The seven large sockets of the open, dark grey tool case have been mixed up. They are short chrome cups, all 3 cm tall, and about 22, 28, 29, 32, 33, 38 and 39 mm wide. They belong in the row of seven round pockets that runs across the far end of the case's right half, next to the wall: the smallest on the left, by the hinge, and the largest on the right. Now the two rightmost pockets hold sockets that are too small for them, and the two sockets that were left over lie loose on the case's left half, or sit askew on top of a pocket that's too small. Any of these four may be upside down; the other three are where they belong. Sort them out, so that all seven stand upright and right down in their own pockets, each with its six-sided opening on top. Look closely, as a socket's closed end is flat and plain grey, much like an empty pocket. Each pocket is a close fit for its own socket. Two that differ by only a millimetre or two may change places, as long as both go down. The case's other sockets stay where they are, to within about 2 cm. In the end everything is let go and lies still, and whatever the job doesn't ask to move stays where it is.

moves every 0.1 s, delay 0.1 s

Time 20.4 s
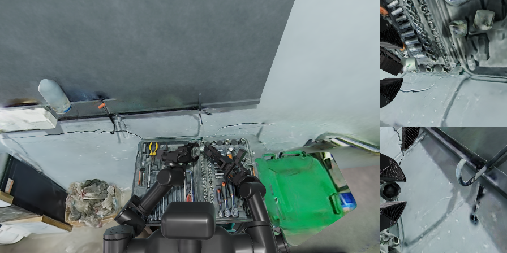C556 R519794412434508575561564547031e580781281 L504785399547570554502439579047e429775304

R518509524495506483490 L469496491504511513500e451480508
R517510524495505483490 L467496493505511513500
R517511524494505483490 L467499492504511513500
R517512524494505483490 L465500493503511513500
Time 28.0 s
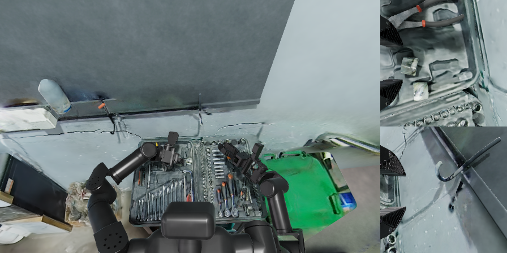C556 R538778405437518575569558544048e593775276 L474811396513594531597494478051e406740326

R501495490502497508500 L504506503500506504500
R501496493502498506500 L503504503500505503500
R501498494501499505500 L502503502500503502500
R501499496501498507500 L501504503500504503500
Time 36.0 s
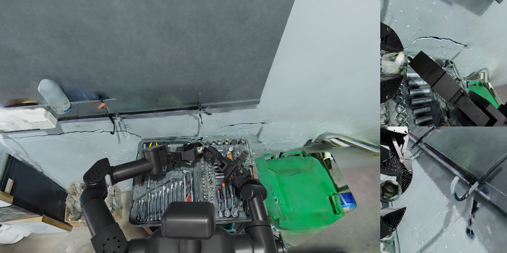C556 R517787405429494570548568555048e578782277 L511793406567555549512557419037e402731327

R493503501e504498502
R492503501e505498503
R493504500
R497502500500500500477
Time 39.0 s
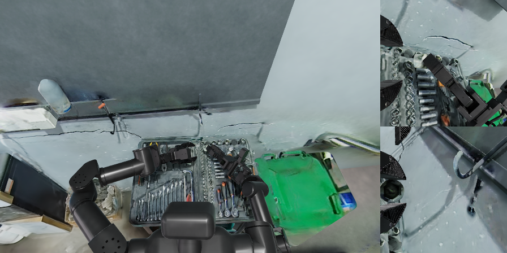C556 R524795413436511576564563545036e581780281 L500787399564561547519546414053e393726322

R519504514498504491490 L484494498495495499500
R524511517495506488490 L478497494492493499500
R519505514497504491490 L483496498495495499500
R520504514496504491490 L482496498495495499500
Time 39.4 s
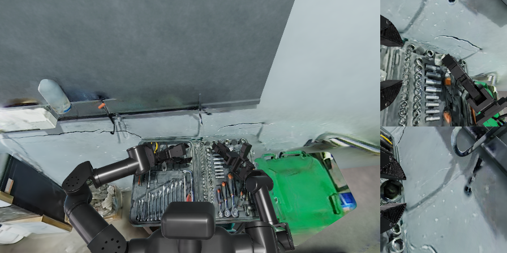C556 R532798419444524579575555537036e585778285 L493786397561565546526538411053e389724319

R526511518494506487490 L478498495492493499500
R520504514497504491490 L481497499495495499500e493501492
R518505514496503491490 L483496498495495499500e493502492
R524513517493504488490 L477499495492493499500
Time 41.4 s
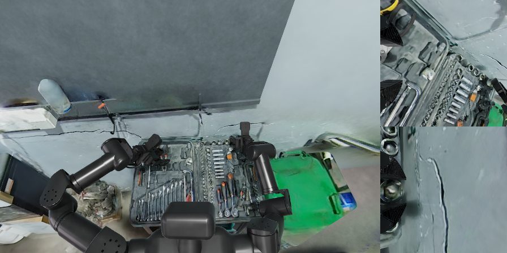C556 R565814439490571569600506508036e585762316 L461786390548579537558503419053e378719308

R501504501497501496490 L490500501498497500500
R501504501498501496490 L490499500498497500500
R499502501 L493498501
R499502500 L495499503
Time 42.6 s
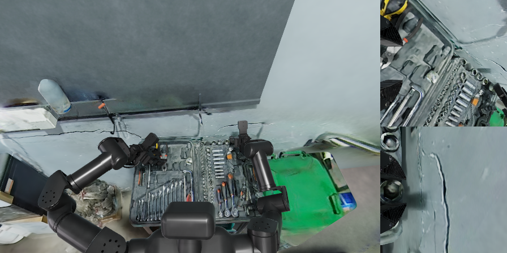C556 R565815440495574567600500507036e582761319 L457786390547580537561501421053e378719307

hold
R501504500
R501509500
R500510500
R499510499
R499507501
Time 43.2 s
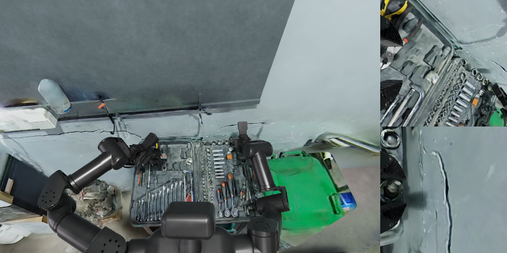C556 R566818440496574567600500506036e582761319 L457786390547580537561501421053e377719307

R499507501
R499506502
R499506502
R499505501
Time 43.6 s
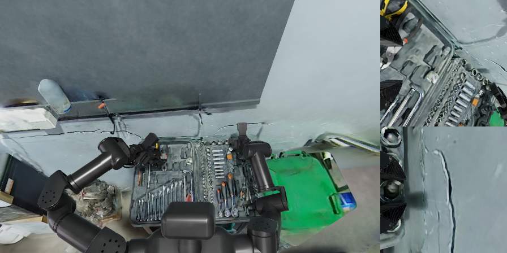C556 R566821440496574567600500506036e581761319 L457786390547580537561501421053e377719307

R499503500
hold
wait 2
R500502500
R500504500
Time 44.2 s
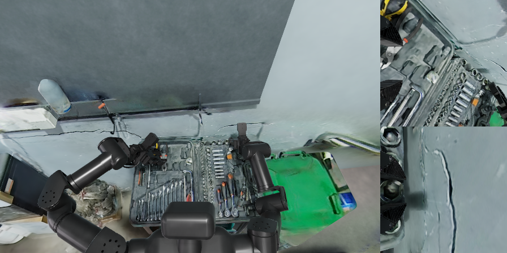C556 R565821441495574567600500507036e581761319 L457786390547580537561501421053e377719307

R500503499499500500514
R500501499499500500506
R500500500
hold
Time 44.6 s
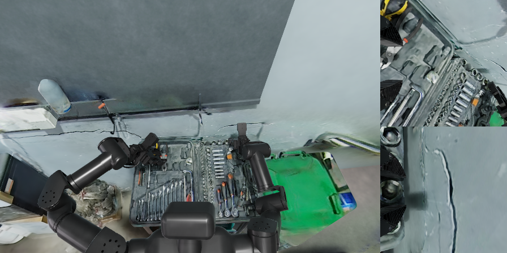C556 R566822441495574567600500507043e581761319 L457786390547580537561501421053e377719307

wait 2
R500496499
R500492500
R501481502
R502474502
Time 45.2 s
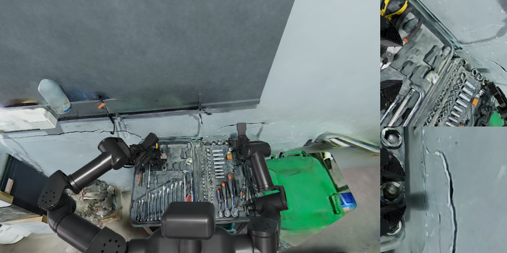C556 R565821440495575566600501507042e581761319 L457786390547580537561501421053e377719307

R511475503504502500493
R518481503507503500493
R525494500506503500495
R525501499504502500500
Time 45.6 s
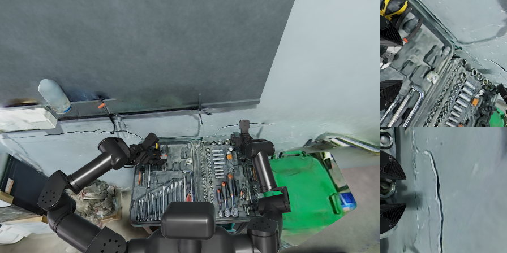C556 R568812441496571571600501505037e584761318 L457786390547580537561501421053e377719307

R523502499503502500500
R519501500
R514504500502501500500
R511506500503502499500
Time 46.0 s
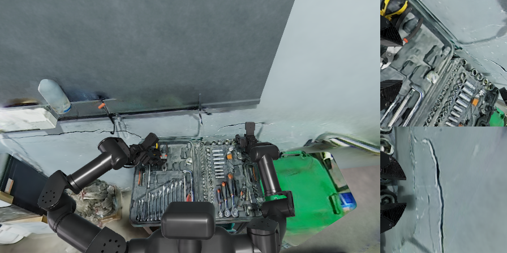C556 R575813441497568573600501503036e587762314 L457786390547580537561501421053e377719307

R508509499
R507507499502501500500
R506505500
R508508499501501500500
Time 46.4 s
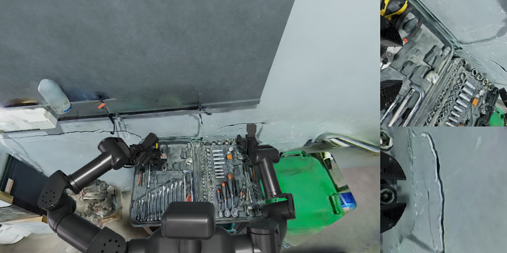C556 R577815441498565576600501502036e588763312 L457786390547580537561501421053e377719307

R508505500
R505503499
R504500500
R504499500
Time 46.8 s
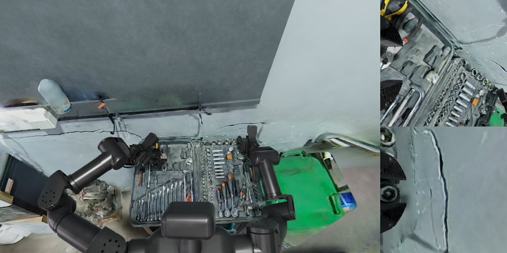C556 R578817441498565576600501501036e588764311 L457786390547580537561501421053e377719307

R504499500
R503499500
R502500500
hold
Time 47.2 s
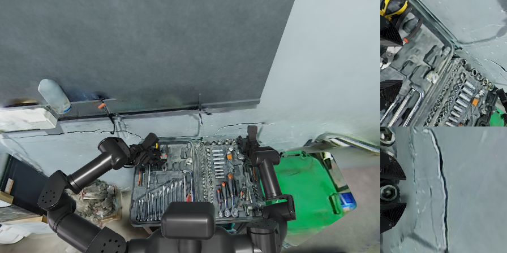C556 R579817441498565576600501501036e588764311 L457786390547580537561501421053e377719307

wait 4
R501504500
R501508501
R499510500500500500500
R497507499
R495507499
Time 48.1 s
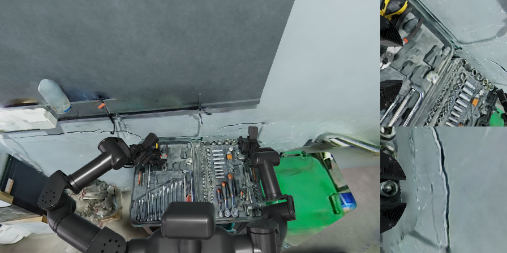C556 R581819441499564577600500500036e588764311 L457786390547580537561501421053e377719307

R496508499
R496510499
R496508499
R496504499500500500480
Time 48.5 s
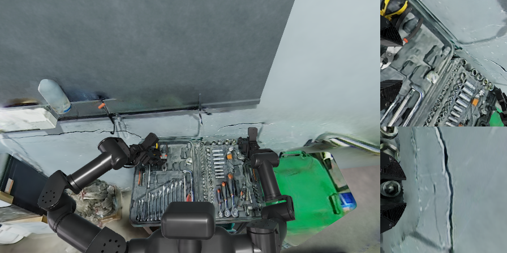C556 R581822441499564577600500500036e587765311 L457786390547580537561501421053e377719307

R496501500500500500480
R496501500500499500485
R496501500500499500490
R497501500500500500490
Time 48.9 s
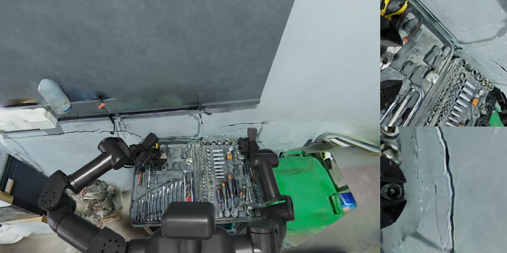C556 R580822441499564577600500501027e587765310 L457786390547580537561501421053e377719307

R498501500500500500490
R498501500
R498501500
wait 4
R499499499
R499497499
R500494500
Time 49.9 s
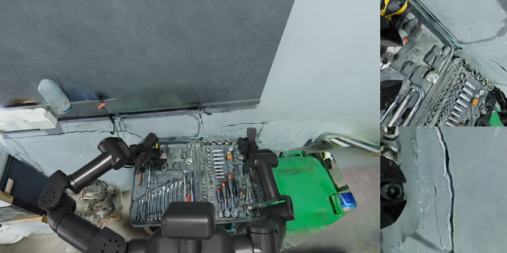C556 R579822441499564577600500501027e587765311 L457786390547580537561501421053e377719307

R501491501
R503488502
R504486502
R505484503
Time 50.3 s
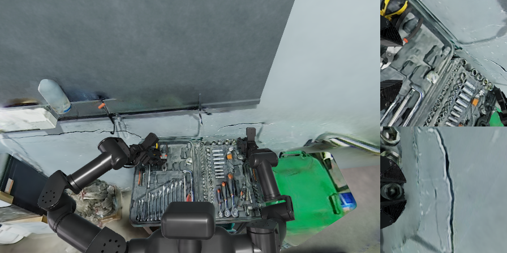C556 R578820440499565576600500501027e587765311 L457786390547580537561501421053e377719307

R505483503
R505478503
R505474502
R498477502501499500490
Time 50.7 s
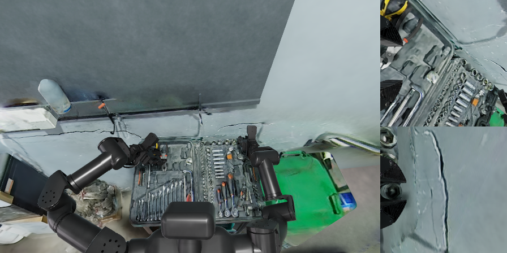C556 R578815440499565576600500501027e588764311 L457786390547580537561501421053e377719307

R492484502501497500490
R480489500501497500490
R470492498501497500490
R467493499501497500490
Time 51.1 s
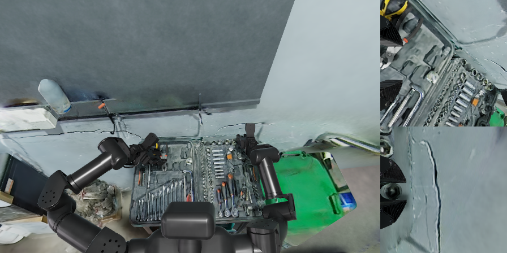C556 R572810440496565576600500505027e588764311 L457786390547580537561501421053e377719307

R468496498501497500490
R467495498501497500490
R466496497
R466497497500497500490
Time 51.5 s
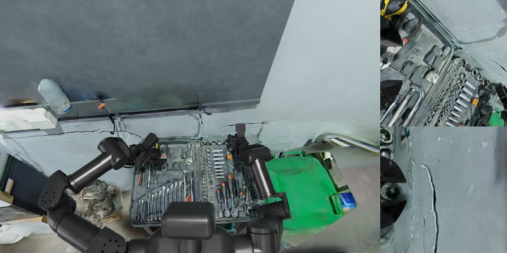C556 R559810439493565576600500509027e583766312 L457786390547580537561501421053e377719307

R465497498501497501490
R468496499501497500490
R467497498
R466498498501498500490
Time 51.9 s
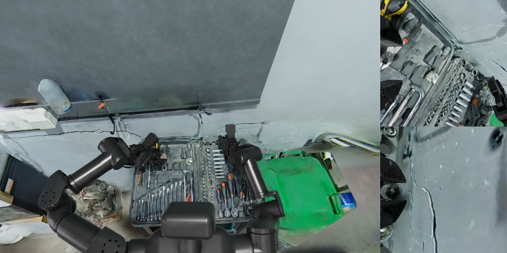C556 R545810438490565575599500513027e577768313 L457786390547580537561501421053e377719307

R466498498501497501490
R473499499501497500490
R479499501
R482500501501499500490
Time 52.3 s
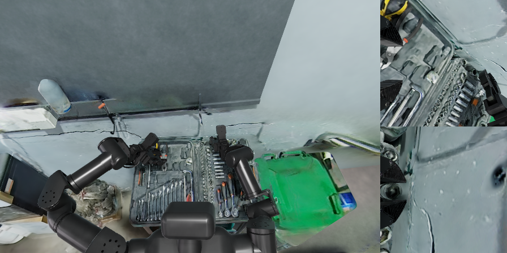C556 R532811437487565575599500517027e572769315 L457786390547580537561501421053e377719307

R486500501
R490499501501499500490
R494498501e503497503
R496499502e505496503
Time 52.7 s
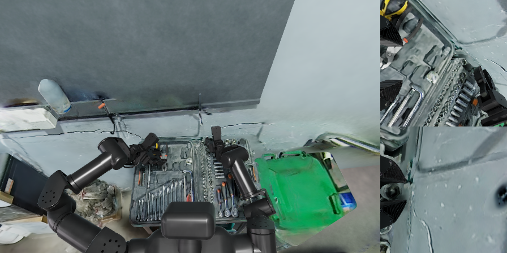C556 R525812436485565575598501519027e569770315 L457786390547580537561501421053e377719307

R499501503501499499490
R499502502
R499501502501499500490
R498501502
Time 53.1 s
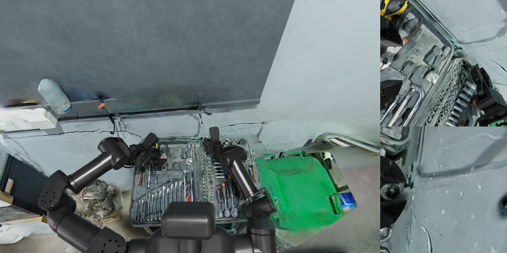C556 R523814436484565575598501521027e570769316 L457786390547580537561501421053e377719307

R500501502
hold
R501498501e505497502
R501497502e505497502
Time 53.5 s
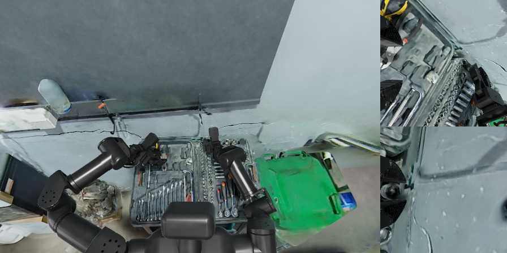C556 R522815436483564575598501521027e570769316 L457786390547580537561501421053e377719307

R505497503
R503497502
hold
hold
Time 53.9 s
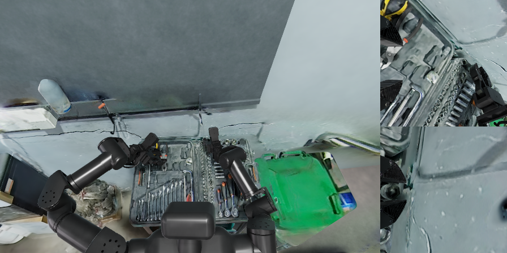C556 R522814436483564575598501521027e571768316 L457786390547580537561501421053e377719307

hold
hold
hold
R500505500
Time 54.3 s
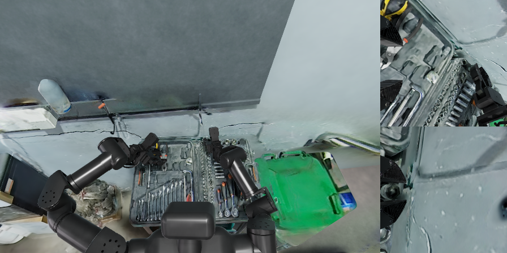C556 R522814436484564575598501521027e571768316 L457786390547580537561501421053e377719307

R501509499
R501509498
R501509499
R500508500
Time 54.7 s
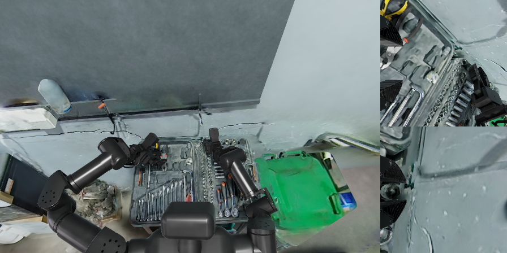C556 R523816436483564575598501521027e571769316 L457786390547580537561501421053e377719307

R500508500
R498507501e502497503
R498509500e502497503
R501508501
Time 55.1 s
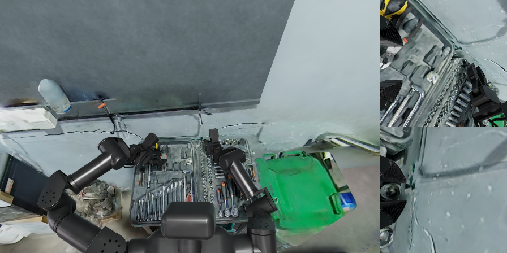C556 R522819437483564575598501521027e571768316 L457786390547580537561501421053e377719307

R501507501
R500504500
hold
hold
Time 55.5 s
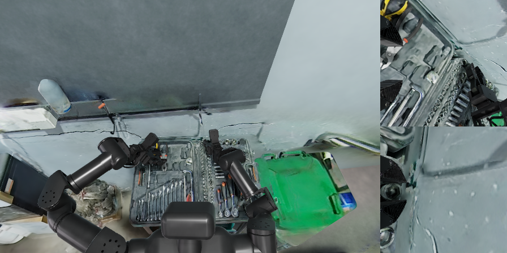C556 R523821437484564575598501521027e571768316 L457786390547580537561501421053e377719307

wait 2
R499503499
R499505499
R499504499500499500514
R499502499500499500506
hold
